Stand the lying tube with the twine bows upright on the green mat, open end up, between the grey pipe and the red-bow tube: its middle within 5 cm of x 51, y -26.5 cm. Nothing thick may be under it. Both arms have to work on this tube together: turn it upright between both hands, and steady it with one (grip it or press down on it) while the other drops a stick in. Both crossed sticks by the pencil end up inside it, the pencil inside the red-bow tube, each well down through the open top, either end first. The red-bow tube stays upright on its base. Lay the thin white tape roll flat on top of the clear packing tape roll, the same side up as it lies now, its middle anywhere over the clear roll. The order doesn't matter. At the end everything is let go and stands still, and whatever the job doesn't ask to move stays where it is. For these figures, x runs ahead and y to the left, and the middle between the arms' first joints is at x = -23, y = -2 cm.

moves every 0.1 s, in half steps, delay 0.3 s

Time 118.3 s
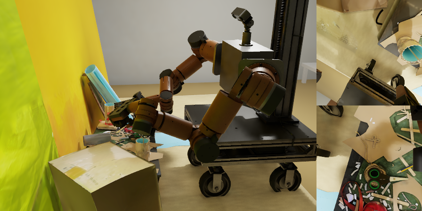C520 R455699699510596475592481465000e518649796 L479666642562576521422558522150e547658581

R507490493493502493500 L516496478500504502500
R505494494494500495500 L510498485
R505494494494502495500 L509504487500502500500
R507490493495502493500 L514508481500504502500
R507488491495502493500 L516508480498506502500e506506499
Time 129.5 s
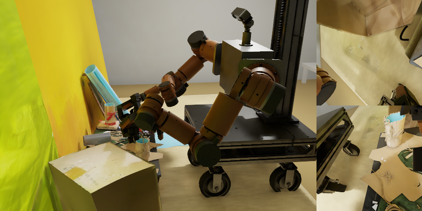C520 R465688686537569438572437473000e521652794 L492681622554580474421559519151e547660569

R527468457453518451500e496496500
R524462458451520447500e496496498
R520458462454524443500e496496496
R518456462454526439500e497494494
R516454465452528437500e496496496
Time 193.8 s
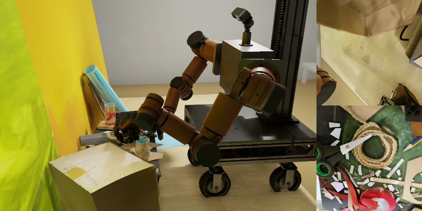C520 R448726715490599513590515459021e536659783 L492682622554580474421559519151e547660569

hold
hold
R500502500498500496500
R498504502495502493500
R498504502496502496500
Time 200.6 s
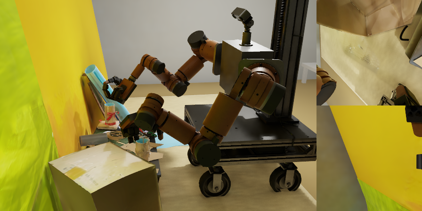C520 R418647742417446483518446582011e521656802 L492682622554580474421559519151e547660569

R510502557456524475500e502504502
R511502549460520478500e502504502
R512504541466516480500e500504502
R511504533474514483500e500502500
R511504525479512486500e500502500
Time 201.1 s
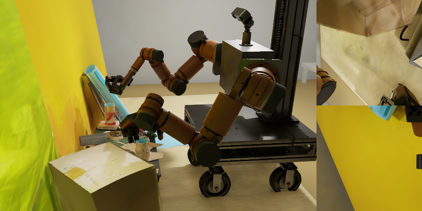C520 R419646761408473527533481593011e522658803 L492682622554580474421559519151e547660569

R508502517485508490500e500502500
R505502509492504495500e500502500
Re500500500
hold
hold
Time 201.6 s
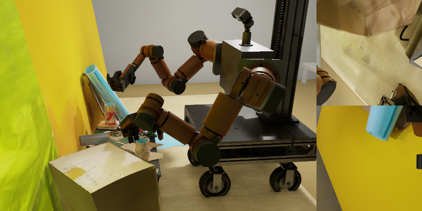C520 R422646768409492541542496591011e522659803 L492682622554580474421559519151e547660569

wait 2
R498498498e500500500
R497496494502496502500e500500500
R495492487507492507500e500500500
R494490481511492511500e500500500
R491486473513490513500e500498500
R491484467516486516500e498496498
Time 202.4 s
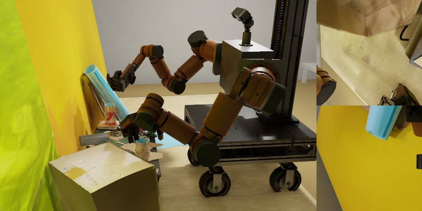C520 R422646767409490539540495592011e522658803 L492682622554580474421559519151e547660569

R490480461520482520500e498496496
R491480451522480522500e498496496
R494480445526478523500e496494498
R498480438530476525500e496494496
R501478432529474529500e496494496
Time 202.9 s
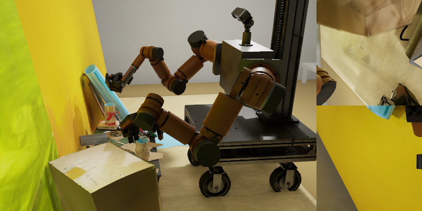C520 R419641758408470523528486595011e521658802 L492682622554580474421559519151e547660569

R504482424531472529500e496494496
R510486421535470532500e497492494
R517488415537468534500e497494494
R523496410539466534500e497492494
R530502407541464534500e495492491
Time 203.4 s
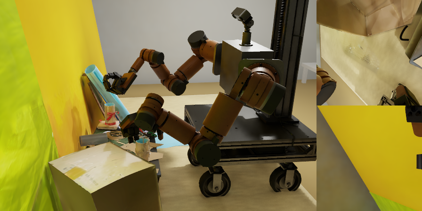C520 R419635739419443487511464593011e520656801 L492682622554580474421559519151e547660569

R534510407541464534500e497492492
R540518408542462537500e497492492
R548528410544462537500e499492492
R553538413544462537500e499492492
R557548419546460537500e499494492
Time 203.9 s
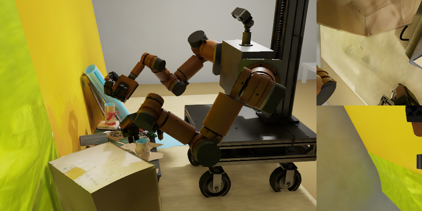C520 R427635714454435440499432573011e520654799 L492682622554580474421559519151e547660569

R558558428548458537500e499492490
R557564436546458537500e499492490
R556570447547460535500e499494492
R555578455549460535500e499492490
R552580465547460535500e499494490
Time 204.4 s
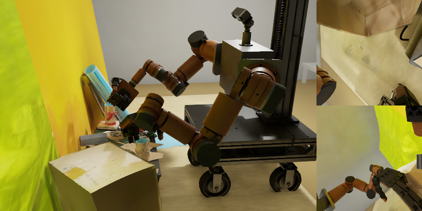C520 R443648691505463407507407537011e519652797 L492682622554580474421559519151e547660569

R549584477547460535500e501494492
R541586488547462533500e501494490
R536584498547462531500e501494490
R532580503545464531500e501494490
R523576510541466528500e501496492
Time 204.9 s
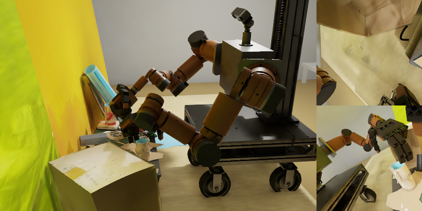C520 R457670682546516413533406500011e519650794 L492682622554580474421559519151e547660569

R516570518539468526500e501496494
R512564521538470526500e501496492
R508558523538470526500e501498492
R501550524534474522500e501496492
R500542524528478519500e501498494
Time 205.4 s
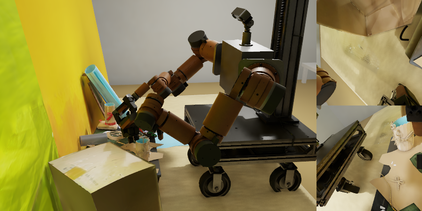C520 R464691685559562448562424480011e519649792 L492682622554580474421559519151e547660569

R498536524526480519500e500498496
R496532522525482515500e501498494
R496524518519486512500e501498494
R497516514513490509500e500500498
R497514512511492507500e500500498
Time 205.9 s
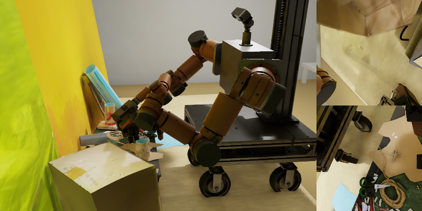C520 R465702691554582481579443477011e519649791 L492682622554580474421559519151e547660569

R497508506506496505500e500498498
Re500500498
hold
hold
hold
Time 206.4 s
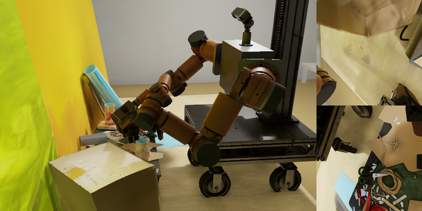C520 R464707694548588497585453478011e519648790 L492682622554580474421559519151e547660569

hold
R500500500502500500540
R500498500502498498540
R500498500500498498540
R498500500500500500540
R500500500502500500540
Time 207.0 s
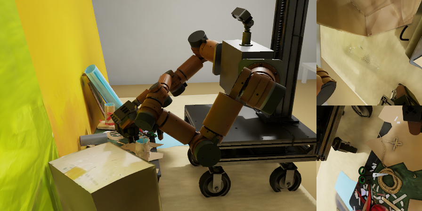C520 R464707694548588497585453478045e520648790 L492682622554580474421559519151e547660569

R500500500500500500523
R500500500500500500507
hold
hold
hold
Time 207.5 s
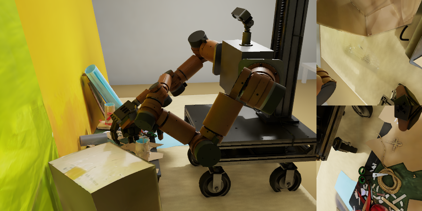C520 R464707694548588497585453478111e519648790 L492682622554580474421559519151e547660569

R500504500500500500540
R500508500500500500540
R500508500500500500513
R500508500
R500508500
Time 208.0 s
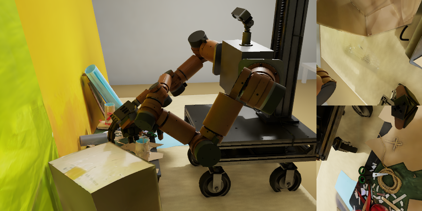C520 R464707694548588498585453478143e519648789 L492682622554580474421559519151e547660569

R500504500
R500504500
R500506500
R502506500
R500504500
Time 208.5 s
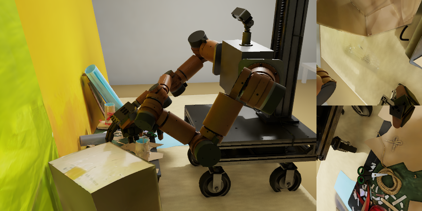C520 R464709694548588498585453478150e520649789 L492682622554580474421559519151e547660569

R500504500
R500504500
R500506500
R500506500
R500504500
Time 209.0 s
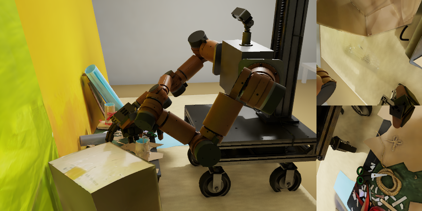C520 R464710694548588498585453478150e520649789 L492682622554580474421559519151e547660569

R500504500
R500506500
R500504500
hold
hold
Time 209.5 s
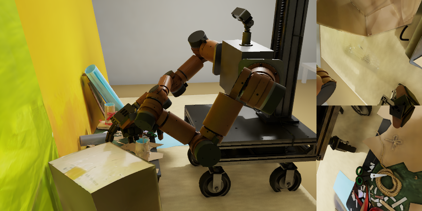C520 R464712694548588498585453478150e521649789 L492682622554580474421559519151e547660569

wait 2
R500502500
R500504502
R502506502
R500506500
R500506500
R500504500
R500504500
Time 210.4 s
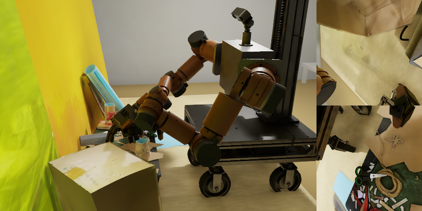C520 R464713694548588498585453478150e521650789 L492682622554580474421559519151e547660569

R500504500
R500506500
R500506500
R500504500
R500504500
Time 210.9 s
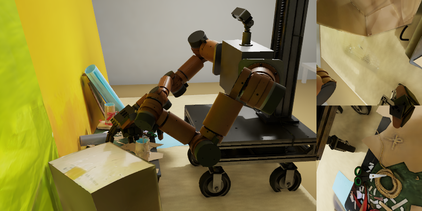C520 R464714694548588498585453478150e521650789 L492682622554580474421559519151e547660569

R500506500
R500504500
R500500500
hold
hold
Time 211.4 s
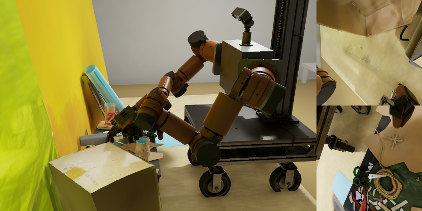C520 R464715694548588498585453478150e522650789 L492682622554580474421559519151e547660569

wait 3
R504502500
R506504499
R513502495
R521498494500498498500
R525498493
R525498493500498498500
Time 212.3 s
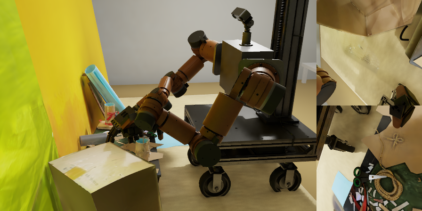C520 R464715694548588498585453478150e522651789 L492682622554580474421559519151e547660569

R515498495
R515498495500498500500
R521498494500498498500
R519498494
R515498495500498500500
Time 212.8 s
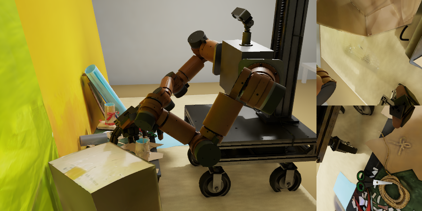C520 R470715693549587499585452479150e523651789 L492682622554580474421559519151e547660569

R517498496
R517498496502498498500e494494499
R515500495e492492499
R511498495
R510498497500498500500
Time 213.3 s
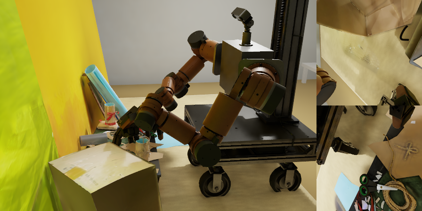C520 R475714691550587500585451481150e524652789 L492682622554580474421559519151e547660569

R510498497
R510500497
R510500497
R508498497500498498500
R506498499
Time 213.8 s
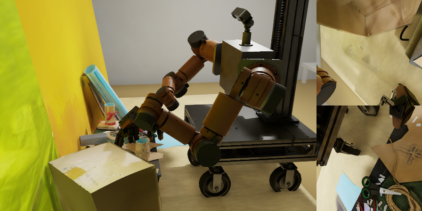C520 R478714690550586501585451481150e523651788 L492682622554580474421559519151e547660569

R504498498
R504500498
R506500497
R506500499
R504500498
